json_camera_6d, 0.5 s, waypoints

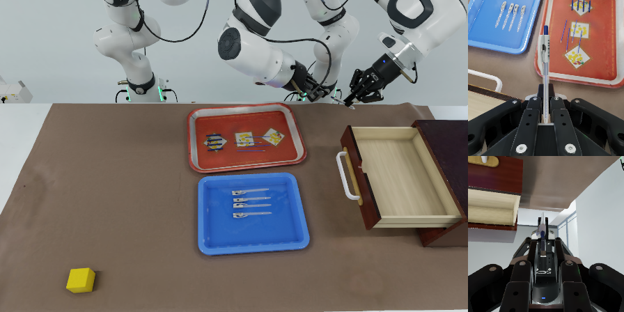R 251 -187 838, 77 16 62, -28 -78 56, 20. L 357 -169 908, -60 60 53, -28 -78 56, 8. Camera 875, 2 -59 -81
{"right": {"position": [0.251, -0.187, 0.838], "rotation": [-0.574, 0.603, 0.554, -0.285, -0.781, 0.555], "gripper": 0.020}, "left": {"position": [0.357, -0.169, 0.908], "rotation": [-0.749, -0.191, -0.635, -0.277, -0.780, 0.561], "gripper": 0.008}}

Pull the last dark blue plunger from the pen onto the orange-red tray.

{"right": {"position": [0.251, -0.187, 0.841], "rotation": [-0.573, 0.602, 0.557, -0.290, -0.784, 0.550], "gripper": 0.020}, "left": {"position": [0.353, -0.171, 0.905], "rotation": [-0.749, -0.205, -0.631, -0.270, -0.775, 0.571], "gripper": 0.000}}
